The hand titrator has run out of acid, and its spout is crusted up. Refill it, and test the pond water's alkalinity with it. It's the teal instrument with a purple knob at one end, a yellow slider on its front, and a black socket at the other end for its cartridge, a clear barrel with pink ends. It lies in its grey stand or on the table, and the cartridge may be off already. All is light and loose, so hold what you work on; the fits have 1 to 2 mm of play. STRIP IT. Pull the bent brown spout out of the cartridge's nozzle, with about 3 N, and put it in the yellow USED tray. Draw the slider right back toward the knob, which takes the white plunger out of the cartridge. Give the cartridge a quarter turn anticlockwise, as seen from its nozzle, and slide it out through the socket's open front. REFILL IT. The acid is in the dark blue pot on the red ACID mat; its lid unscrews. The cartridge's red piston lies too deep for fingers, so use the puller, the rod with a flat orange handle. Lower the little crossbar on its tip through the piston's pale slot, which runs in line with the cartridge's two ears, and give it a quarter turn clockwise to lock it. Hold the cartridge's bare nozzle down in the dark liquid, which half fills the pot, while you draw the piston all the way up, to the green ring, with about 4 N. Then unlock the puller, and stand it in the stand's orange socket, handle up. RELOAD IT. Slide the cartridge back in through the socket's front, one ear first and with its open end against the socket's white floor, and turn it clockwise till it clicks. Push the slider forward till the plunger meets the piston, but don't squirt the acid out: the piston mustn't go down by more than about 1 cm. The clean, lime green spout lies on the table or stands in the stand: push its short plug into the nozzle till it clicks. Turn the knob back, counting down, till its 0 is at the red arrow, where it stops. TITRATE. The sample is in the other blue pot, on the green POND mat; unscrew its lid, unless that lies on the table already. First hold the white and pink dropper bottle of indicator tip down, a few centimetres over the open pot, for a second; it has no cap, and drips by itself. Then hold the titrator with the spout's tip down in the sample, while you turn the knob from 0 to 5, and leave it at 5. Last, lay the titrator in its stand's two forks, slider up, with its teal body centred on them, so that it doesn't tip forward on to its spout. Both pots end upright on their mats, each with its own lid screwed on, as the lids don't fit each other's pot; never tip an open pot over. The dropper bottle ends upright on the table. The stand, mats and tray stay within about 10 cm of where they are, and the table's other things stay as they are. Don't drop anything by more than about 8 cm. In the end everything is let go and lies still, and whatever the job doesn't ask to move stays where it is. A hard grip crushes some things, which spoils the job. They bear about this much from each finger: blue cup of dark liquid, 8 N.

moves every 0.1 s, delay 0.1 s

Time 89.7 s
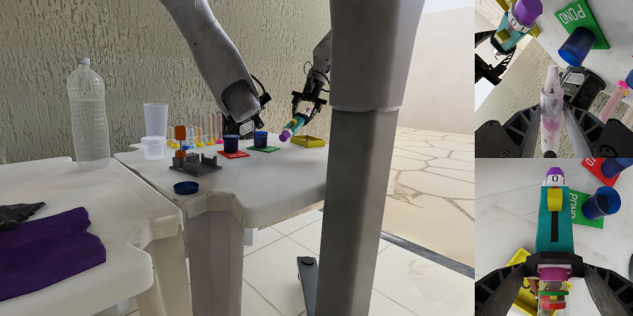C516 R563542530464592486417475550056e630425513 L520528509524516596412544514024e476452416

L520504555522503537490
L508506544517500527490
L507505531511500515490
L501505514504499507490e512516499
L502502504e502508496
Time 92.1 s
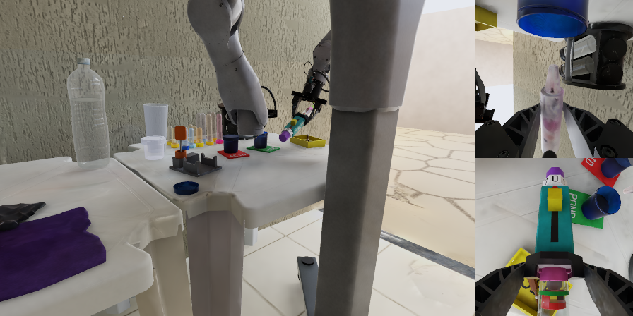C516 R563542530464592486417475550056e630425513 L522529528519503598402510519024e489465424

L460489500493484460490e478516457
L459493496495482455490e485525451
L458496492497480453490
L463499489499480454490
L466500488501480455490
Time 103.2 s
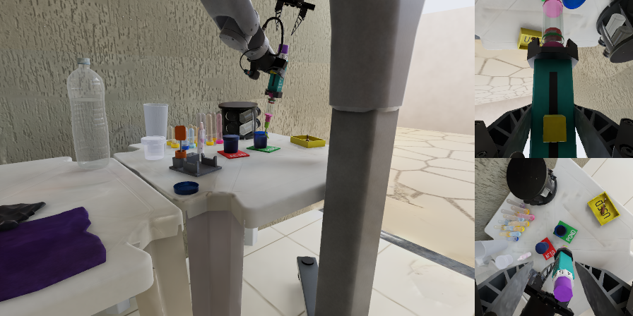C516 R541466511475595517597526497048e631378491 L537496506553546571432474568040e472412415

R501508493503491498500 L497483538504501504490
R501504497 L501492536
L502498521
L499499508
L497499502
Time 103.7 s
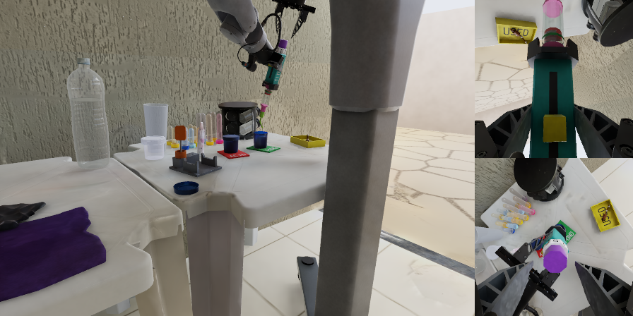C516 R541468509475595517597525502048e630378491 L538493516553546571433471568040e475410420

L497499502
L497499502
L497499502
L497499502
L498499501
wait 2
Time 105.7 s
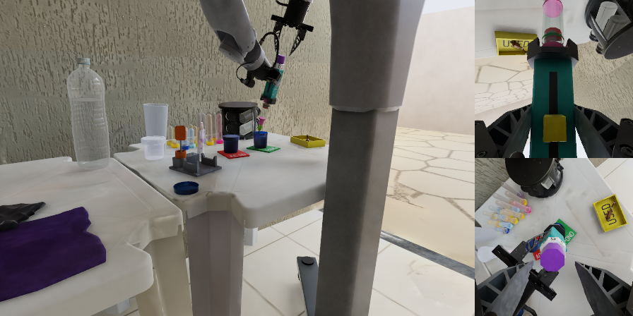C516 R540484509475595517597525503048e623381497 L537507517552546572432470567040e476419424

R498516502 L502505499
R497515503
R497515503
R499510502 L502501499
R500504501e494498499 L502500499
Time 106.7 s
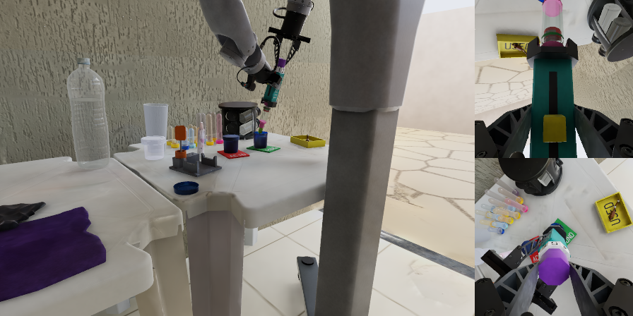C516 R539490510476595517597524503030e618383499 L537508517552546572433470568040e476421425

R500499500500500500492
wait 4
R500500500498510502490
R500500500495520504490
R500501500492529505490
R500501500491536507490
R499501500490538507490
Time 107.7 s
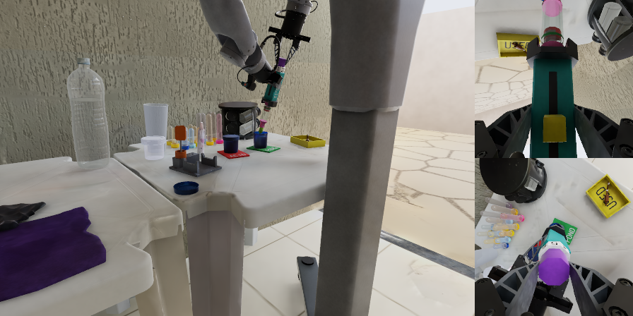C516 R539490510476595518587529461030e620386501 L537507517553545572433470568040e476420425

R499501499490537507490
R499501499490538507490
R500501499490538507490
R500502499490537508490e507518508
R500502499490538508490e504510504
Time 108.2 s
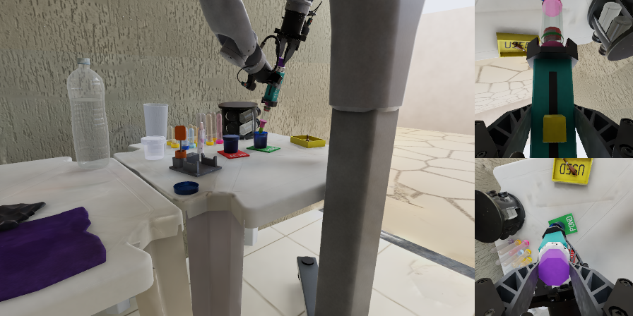C516 R539490510476595517536525410030e624396506 L537507517552546572433470568040e476420425

R500500500490538507490
R500500500490540507490
R500500500489542507490e494488496
R500500500490542507490e493486494
R501499500491539506490
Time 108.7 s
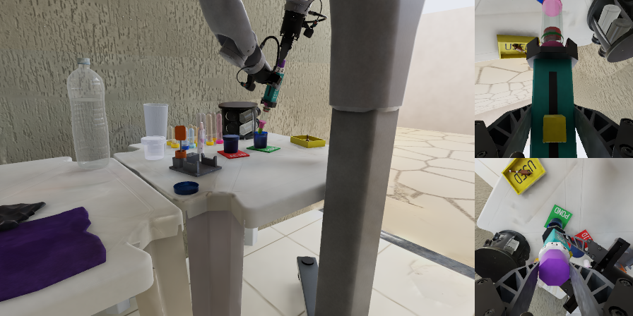C516 R539490510475596517457505410030e624396507 L537508517552546572433470568040e476420425

R500499500491537506490
R500500500491537507490
R500500500491537507490
R500500500490537507490
R500500499490537507490
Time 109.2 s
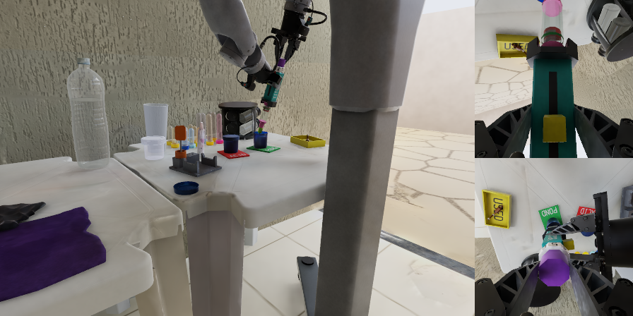C516 R539490510475595517410484460030e624396506 L537507517552546572433470568040e476420425

R500500499490538507490
R500500500490538507490
R500501500490537506490
R500501499490537507490
R500501500490538507490
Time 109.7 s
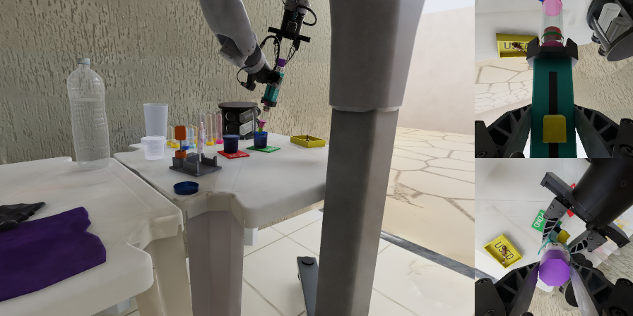C516 R539490510475595517407471524030e626400508 L537507517552546572433470568040e476420425

R500501500490538507490
R500501499492531505490
R500501499494524504490
R500501499496513503490
R500501499499503501490
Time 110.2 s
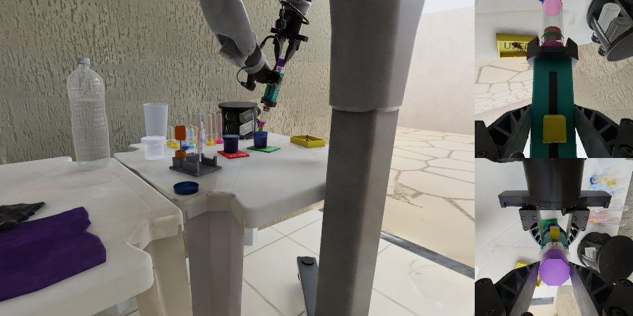C516 R539490510475595518434470569030e628405510 L537507517552546572433470568040e476420425

R500501499500500500519
R500501500500500500519
R501501499500500500513
hold
hold
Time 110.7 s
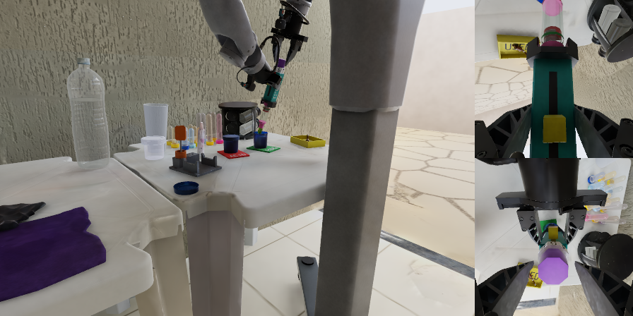C516 R539490510475595518434469569048e629406510 L537508517552546572433470568040e476421425

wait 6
R501493499
R503486498
R510475501
R516470503
R525470511e533490482 L500493500
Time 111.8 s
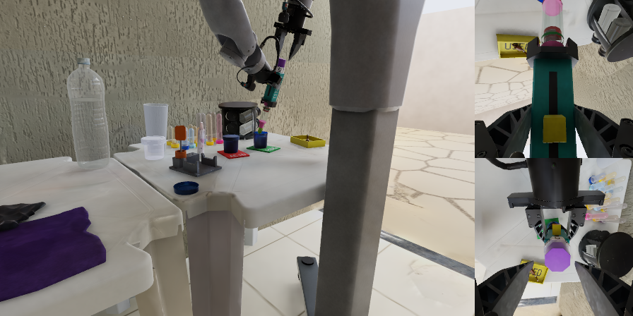C516 R543482510476595517434471569048e635405507 L537508517552546572433470568040e476419424

R532472517e539497479 L500486500
R528476517 L499475501
R521481512 L499469501
R508495507 L497466499498499499490
R496505505 L495467497496498497490
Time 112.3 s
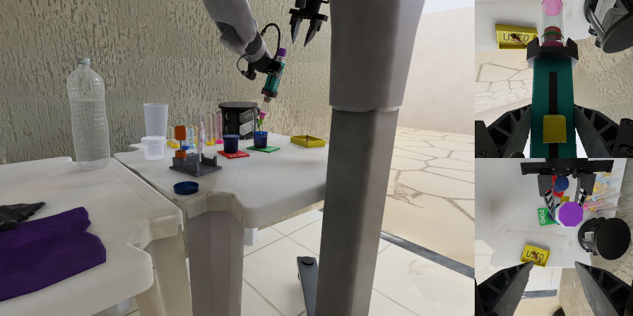C516 R555473516475595519435469569048e647405501 L537496517553547571432473568040e475413420

R484518500500486501500 L486478489488491489490
R475524496501472502500 L477490481479484482490
R477525495503465504500 L472502476475480478490
R481524495504462506500 L472506476475479478490
R483524494506461507530 L471513473474478478490
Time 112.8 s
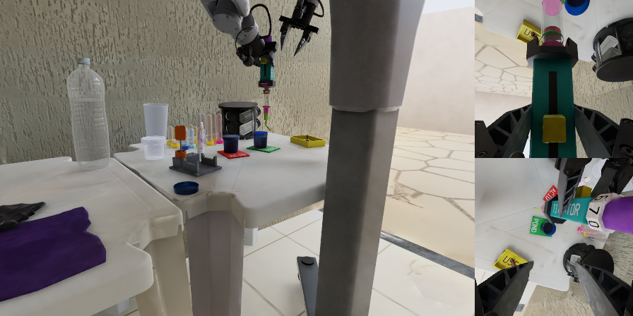C516 R542484514459591506411459520054e643407504 L525493506549557566413525543040e469409406

R484524495507462508530 L471515474475476478490
R485525494508463510518 L471518473475475478490
R487525494509463511500 L472521472475475479490
R490526493511464512500 L472523471475474480490
R491526494512465513500 L472524471475473480490
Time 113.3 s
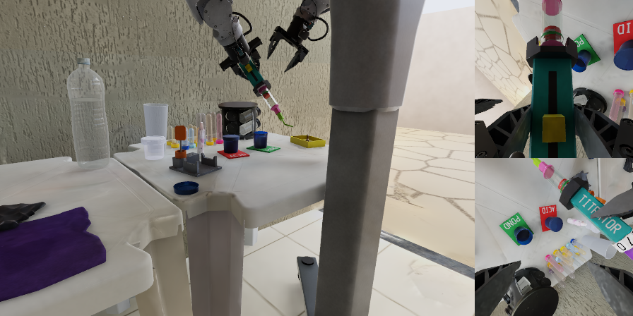C516 R534493512443581491429445457077e642412506 L512501494544567560423562488040e465412394

R496525493513466515500 L472526470476472480490
R498524495514468516500e501521504 L471526471477472481490
R503523495515469517500 L472528470477471482490
R506522496516470519500 L472528470477470483490
R513519498517472520500 L473529469477469484490
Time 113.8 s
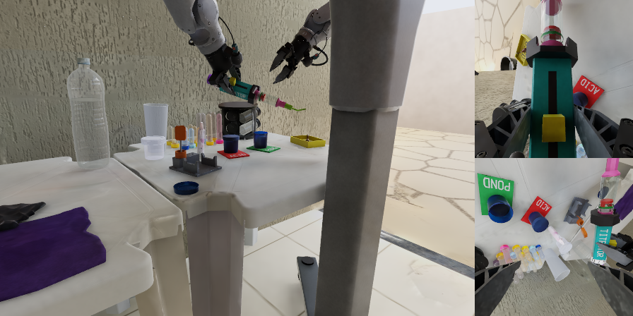C516 R532503509429565473489452413077e642420508 L498514479539576551469564429040e463416385

R518518499518473521500 L472530470478469484490
R525514501519476522500 L473531469479468485490
R530513502520477523500 L472533469479467486490
R529509503516483519500 L475535468480467487490
R526508503512487514500 L474537468480466488490
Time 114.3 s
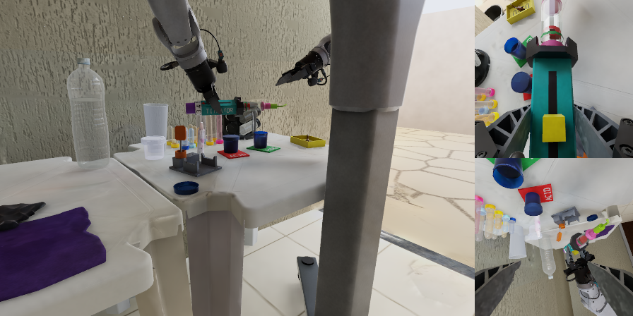C516 R544507509421545458546496411077e645425507 L483531463532585541540527413040e462422381

R514504502506494507500 L476540468481466488490
R505504502 L475543469481465489490
L482540476486475492490
L490534485492485496490
L497519493497493498490
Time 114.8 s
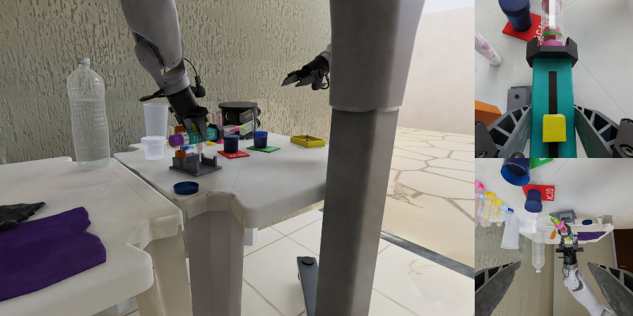C516 R546508509421543457548501413077e646427506 L474548453527590534577501436040e462429380

L500507497
hold
hold
hold
hold
hold
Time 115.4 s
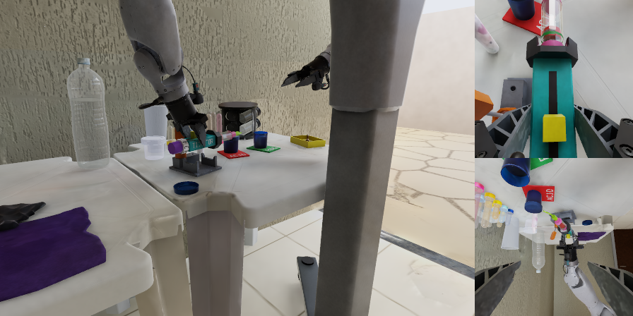C516 R546508509421544457548500412077e646427506 L474549452527590534578500437040e462431382

hold
L501508499
L501515499499501500490
L500518498
L500516499
L500514498
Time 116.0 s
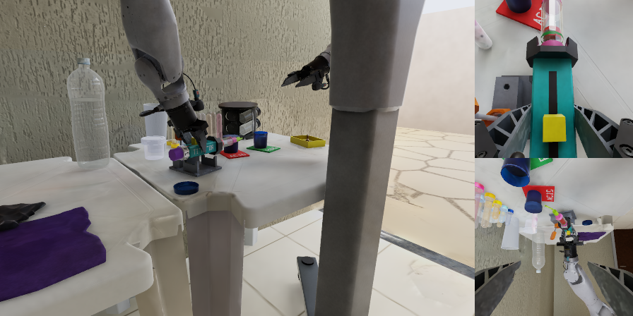C516 R546508509421544457548500412077e646427506 L474556451528590533577499436040e462434384

L500511499
L499508500
L499507500
L499504500
hold
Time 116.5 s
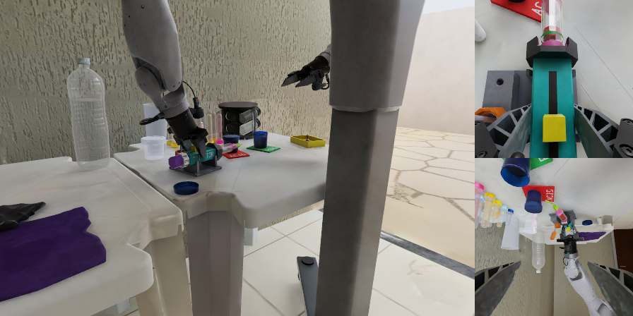C516 R546508509421544457548500412077e646427506 L474559451528590533577499436040e463437386

L500500500500500500514
L500500500500500500508
L500500500500500500506
hold
hold
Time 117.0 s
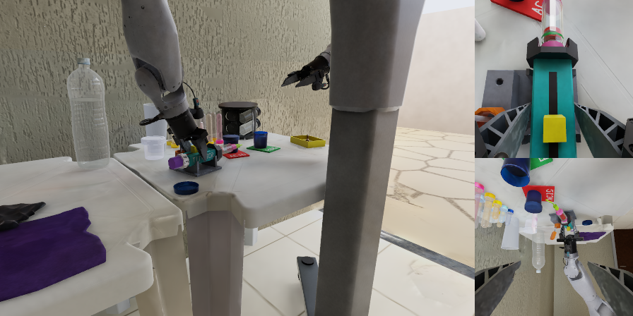C516 R546508509421544457548500412077e646427506 L474559451528590533577499436048e463436385

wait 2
L498493497
L496486495
L487475490
L481468486502499500500
L473474478506495498500
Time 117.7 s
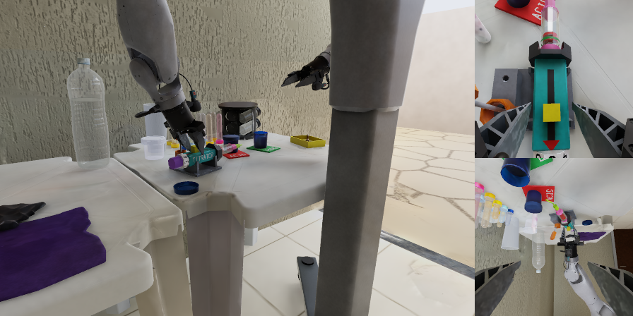C516 R546508509421544457548500412077e646427506 L470551448528590533577499436048e463433378

L471484470508493495500
L475498454509491494530
L481505446510490494530
L493514438508490493518
L500517439507490494500
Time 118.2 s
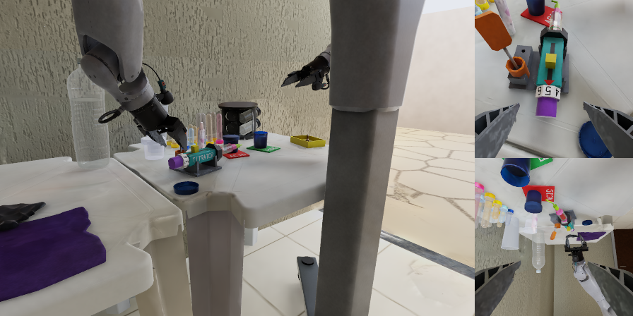C516 R546508509421544457548500412077e646427506 L461549425532577555586501448077e467433359

L509520444506492495500
L515522446505493495500
L516521463503495496500
L515522475501497498500
L510512491
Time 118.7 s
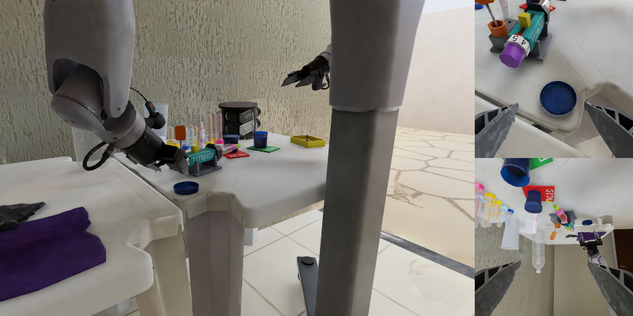C516 R546508509421544457548500412077e646427506 L467558407531570564590500456077e469437353

L506506494
hold
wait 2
L503507506499500500493
L506513512499500500493
L508515514
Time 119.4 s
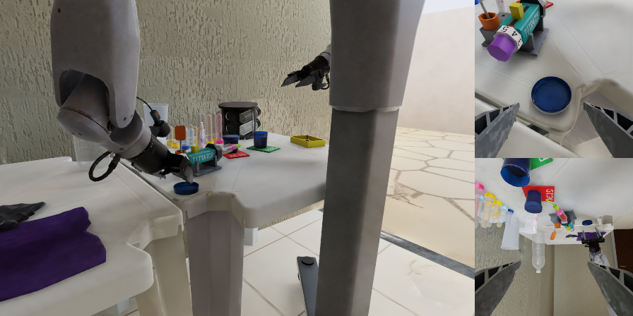C516 R546508509421544457548500412077e646427506 L469562409531571564590500457071e468440357

L507515512
L506513510
L505510508
L502505504
L501501502
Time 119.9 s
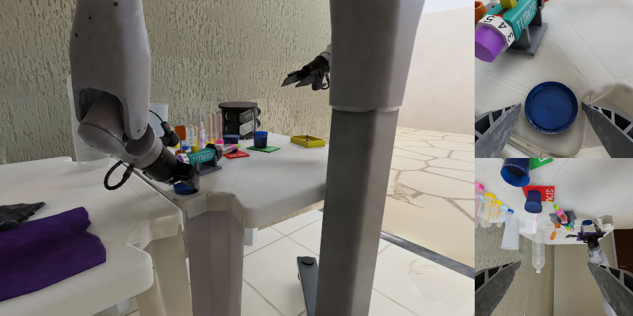C516 R546508509421544457548500412077e646427506 L471566413531571563590499456071e467444362

L499500500500500500478
L500500500500500500478
L500500501500500500488
L500500501500500500491
L500500500500500500491
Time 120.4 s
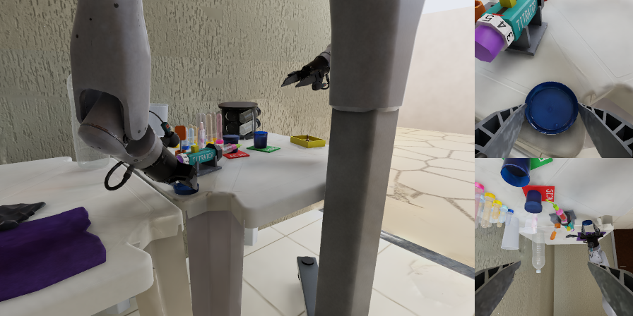C516 R546508509421544457548500412077e646427506 L472566413533570563590496457058e467444362

L500500500500500500491
L502489502499497491490
L504479504498495481490
L505467513498492472490
L510460521497489466490
L516460532497489464490
L521463537497490464490
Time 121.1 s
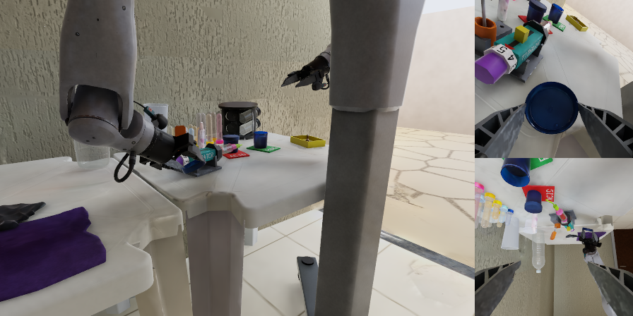C516 R546508509421544457548500412077e646427506 L478549421554550567581449472058e467445364

L526467541498490465490
L527470542498491467490
R492503490499502501500 L530474543497492468490
R484505480498504503500 L531475545497492469490e504517510
R476510463496506504500 L532476544498491468490e505520510
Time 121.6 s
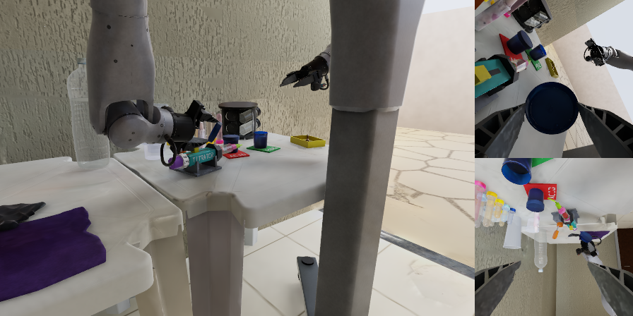C516 R542509507418541460545501411077e644428507 L491534444563517576540409488058e467452371

R469512455495508504500 L531476545498490467490
R467513449494507504500 L533479545498491466490
R465514450494506504500 L533480547498491465490
R470512458496504503500 L534482546498493468490
R475510466497501502500 L534483546498494471490e514526512
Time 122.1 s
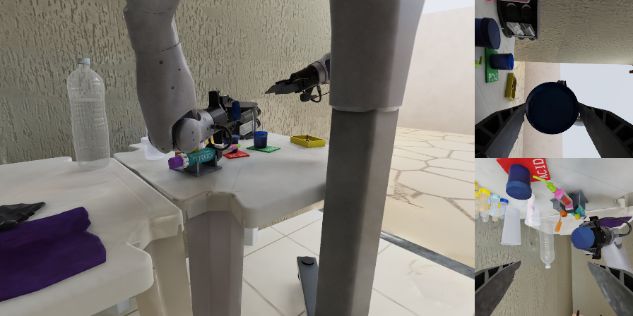C516 R525515486410532471530497405077e634433511 L507522471546484587478403494058e471462379

R486506482 L528487538499496484490e511519508
R496502492e497507500 L522490529500499495490
Re504504499 L509495515
L503496506
hold
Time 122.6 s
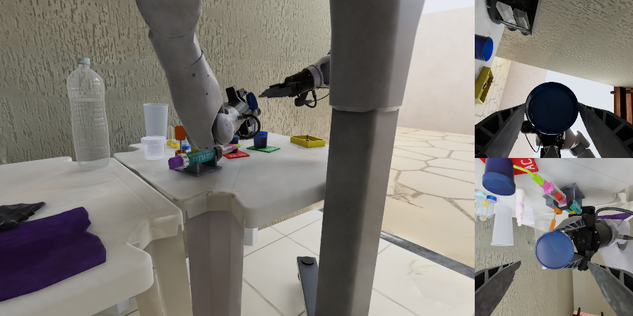C516 R522516483410531470531496405077e629436513 L514518480543481588469405495058e474467382

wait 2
R495502499507499502492
R491504497513497504492
R484506493517495506495
R479508492520494506500
R480507490511496504500
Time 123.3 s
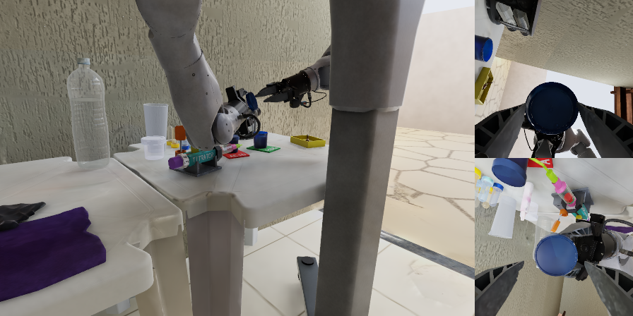C516 R516519481409531472536524410070e624438514 L514518480543481588469405494058e474467382

R482506491
R490504495
R496501497
R500500500500500500479
R500500500500500500479
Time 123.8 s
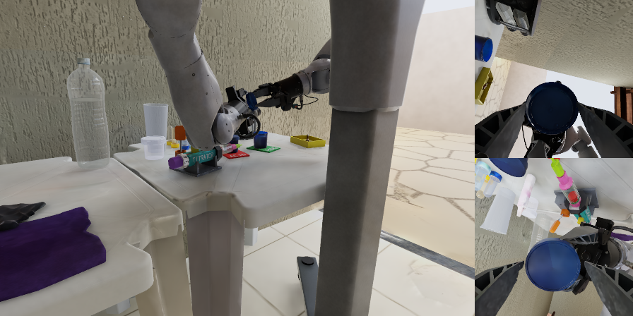C516 R512520480409531472536525410061e619440514 L514518480543481588469405494058e474467382

R500500499500500499488
R500500499500500499490
R500500499500500500490
R500500499500500500490
hold
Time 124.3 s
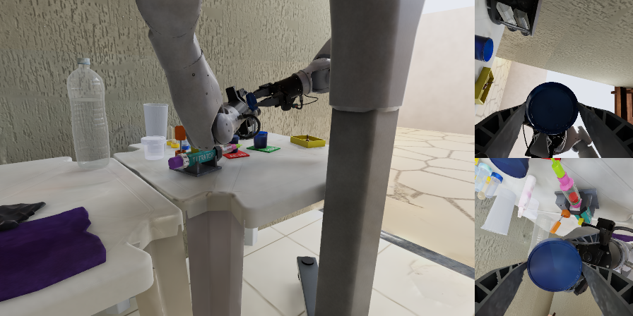C516 R512520480409531472536525410060e619440514 L514518480543481588469405495058e474467382

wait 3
L500500500500500500514
L500500500500500500514
L500500500500500500511
hold
hold
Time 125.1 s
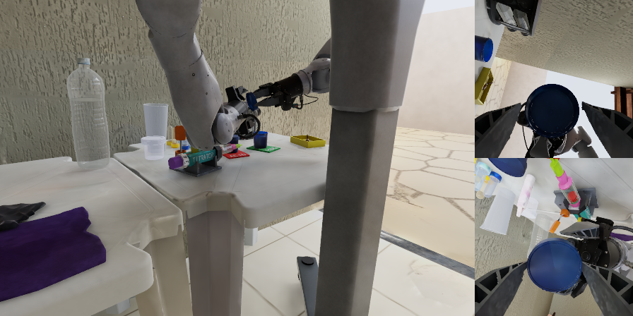C516 R512520479409531472536525410060e619440514 L514518480543481588469405494071e473467382

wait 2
L497502493
L494503486
R506502509499504494490 L492510482498499505500
R512504518498508487490 L492514481497498510500
R513507532497514477490 L501519498494496522500
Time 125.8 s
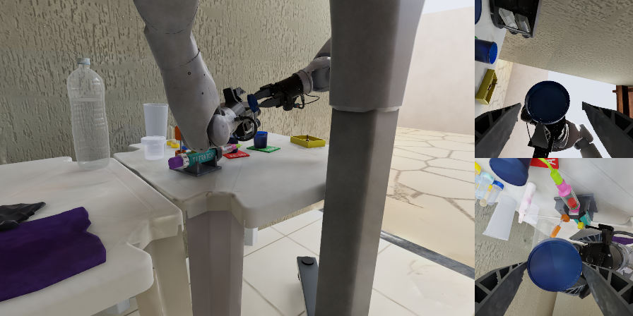C516 R516523484413545479531517407060e619436515 L512523475543489590482402497071e472464380

R512511541496519469490 L509522516491494532500
R508510543496520466490 L514517526491493535500
R504510541496520466490 L515518527491493535500
R501512540496519467490 L517518528491494535500e499500516
R500516540497519467490 L519517530491495535500e502505528
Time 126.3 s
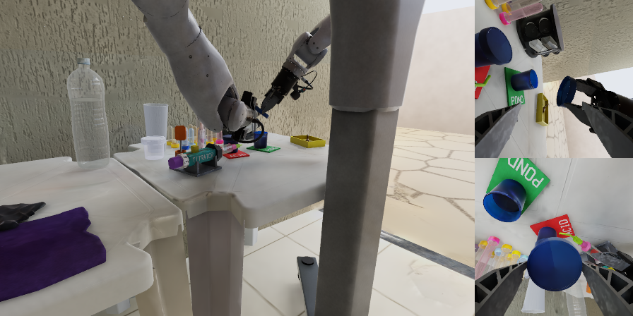C516 R523532504450587497501497400060e613429515 L516535486526527593541410515071e471461384

R499522541497519467490 L519517532492494534500
R497526539497519467490 L521518532492495534500
R497528528498514475490 L523521532491496535500
R494527516498508484490 L522521534491496536500
R498518505498504492490 L521525537491495538500e555519571
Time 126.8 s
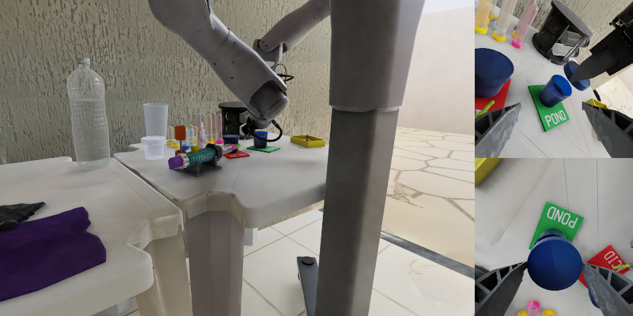C516 R524544521498600500470499404060e588430513 L522547501488549586582456536071e481465409

R498508500e483496494 L521528539491495539500e571526560
R499501498e489489496 L519528529493496527500
R499498503 L514524522496498517500
R498498501 L504515510498499509500
L503505502
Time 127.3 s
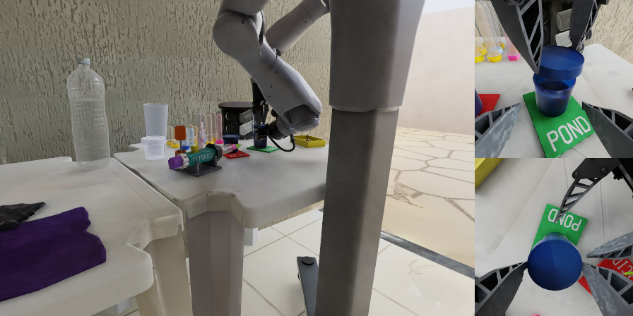C516 R524546521500600500469500405060e581431510 L528558515462547580590499544071e504473430

hold
hold
hold
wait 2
L496505506499500500495
L493510513499500500495
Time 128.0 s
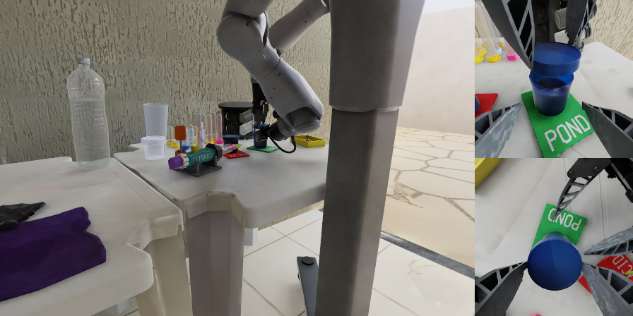C516 R524546521500600500469500405060e582431510 L527559515462547579590500543070e506474430

L491509516500499500495
L492509515500499500495
L494507512500499500495
L495505509500499500495
L499503505
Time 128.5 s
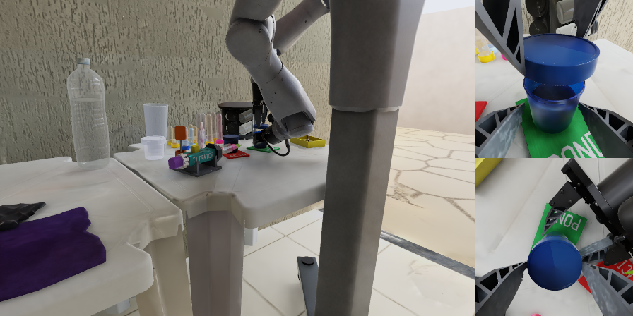C516 R524546521500600500469500405060e581431510 L524563522461547579590501544061e510476430

hold
L501500500500500499495
L500500500500500499495
L500500500500500499495
L499499500500500500495
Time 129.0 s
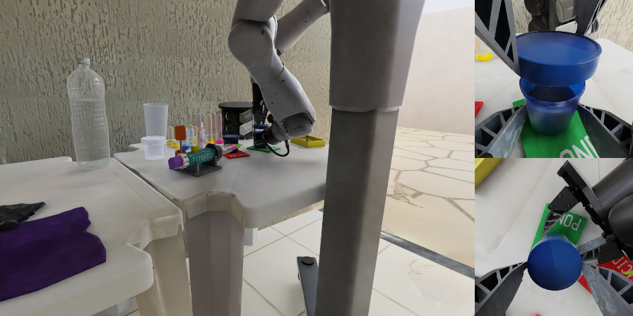C516 R524546521500600500469500405060e581431510 L524564522461547579590500544054e511476430

L499499500500500500495
hold
hold
hold
L500500500500500500509
hold
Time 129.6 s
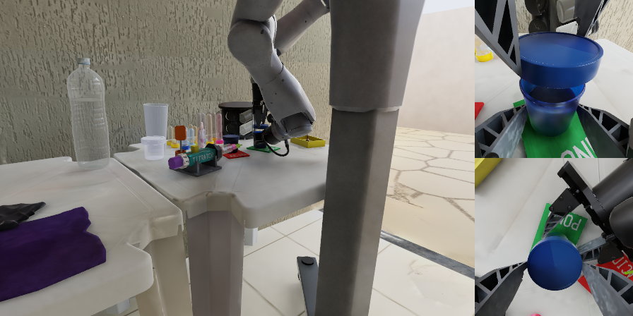C516 R524546521500600500469500405060e581432510 L524563522461547579590500544053e511476430

hold
hold
R499506500501499499490
R498512500501498498490
R499514499
R501513499e488503494
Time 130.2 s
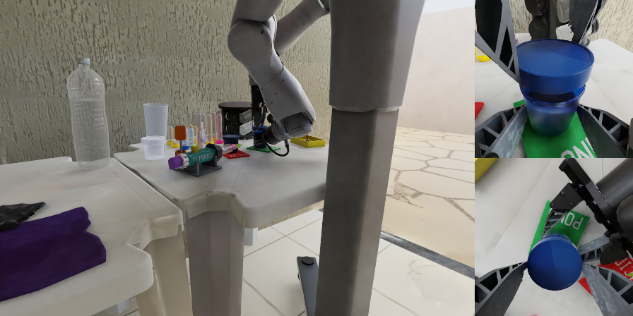C516 R523550521501600500471500404060e579433509 L524563522461547579590500544053e511476430

R501512500e488501494
R500510502
R499506501
R500503500
hold
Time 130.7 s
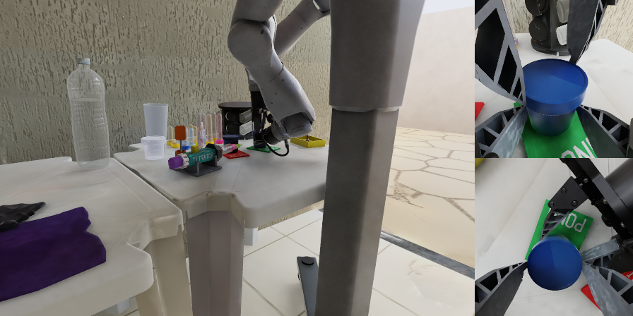C516 R523553521502600500471501404060e576435507 L523563522461547579590500544053e511476430

hold
R500501500501508500490
R500501500501517500490
R500501500500525500490
R500501500499531500490
R500501500499533500490
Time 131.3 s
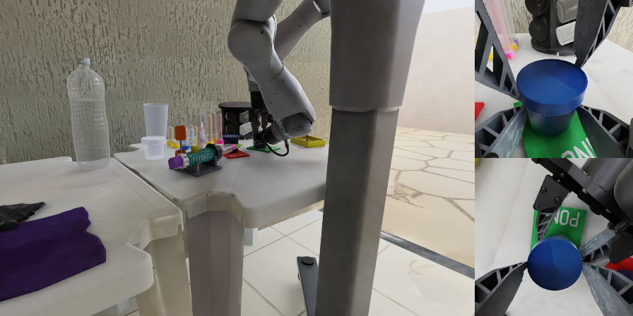C516 R523553521502600500440502420060e577436508 L523563522461547579590500544053e511476430

R500501500500533500490e501503500
R501501500500532500490e502502501
R500500500500532500490
R500500500500533500490
R500500500500532500490
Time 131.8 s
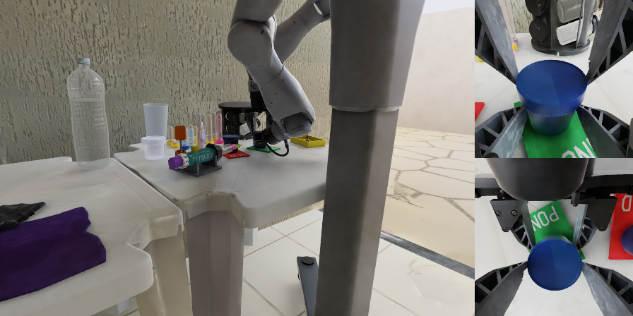C516 R523554521502600499403502475060e579439508 L523563522461547579590500544053e511476430

R500500500500532500490
R500500500499533500490
R500500500499528500490
R500501500500521501490
R500501500500511501490
